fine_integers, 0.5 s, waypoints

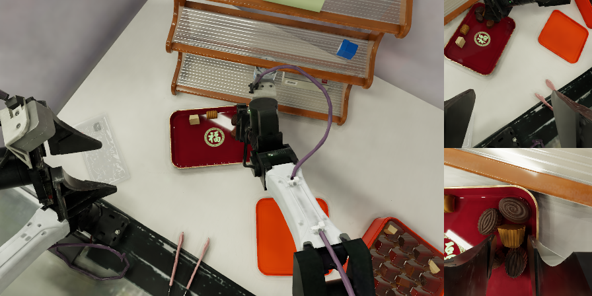R 421 78 30, 56 49 -66, 58 -81 -11, 34. L 135 213 319, 70 -56 -44, -50 -83 24, 86. Camera 150 -2 761, 23 14 -96, 51 -86 0
42128,7832,3022,-24801,-7293,-10603,3429,13466,21283,31877,22776,-4571,12914,8620

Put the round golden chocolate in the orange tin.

42352,8138,3330,-24645,-7417,-10842,3458,13464,21278,31874,22775,-4585,12916,8620
